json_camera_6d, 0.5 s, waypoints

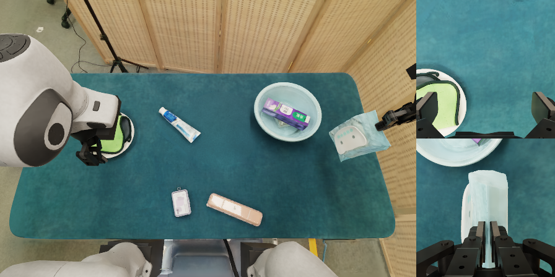R 456 -36 578, -15 34 93, 97 -16 21, 5. L -266 13 588, 0 40 92, -2 92 -40, 85. Camera 853, 0 -37 -93
{"right": {"position": [0.456, -0.036, 0.578], "rotation": [-0.216, -0.927, 0.306, 0.965, -0.156, 0.209], "gripper": 0.005}, "left": {"position": [-0.266, 0.013, 0.588], "rotation": [1.000, 0.017, -0.007, -0.018, 0.916, -0.400], "gripper": 0.085}}

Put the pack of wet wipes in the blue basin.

{"right": {"position": [0.344, -0.104, 0.606], "rotation": [-0.702, -0.677, 0.221, 0.710, -0.642, 0.289], "gripper": 0.000}, "left": {"position": [-0.266, 0.013, 0.588], "rotation": [1.000, 0.017, -0.007, -0.018, 0.916, -0.400], "gripper": 0.085}}
